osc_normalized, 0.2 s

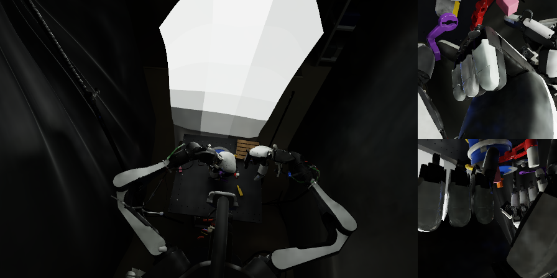R 415 -144 154, -58 60 -55, -78 -59 19, 63, tips 35 117 71, 40 29 77, 22 74 4, 36 74 -10, 49 73 -28. L 362 6 166, -38 3 -93, 39 -90 -19, 5, tips 25 -86 80, 24 -52 81, 23 -73 23, 40 -70 13, 57 -68 2. Camera -108 38 1168, 56 4 -83, 11 -99 3

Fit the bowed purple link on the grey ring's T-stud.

[0.000, 0.000, 0.000, 0.000, 0.000, 0.000, -0.49, 0.000, 0.000, 0.000, 0.000, 0.000, 0.000, 0.000, 0.000, 0.000, 0.000, 0.000, 0.000, 0.000, 0.000, 0.000, -0.017, 0.000, -0.016, 0.000, 0.000, 0.000, 1.00, 0.000, 0.000, 0.000, 0.000, 0.000, 0.000, 0.000, 0.000, 0.000, 0.000, 0.000, 0.000, 0.000, 0.000, 0.000]
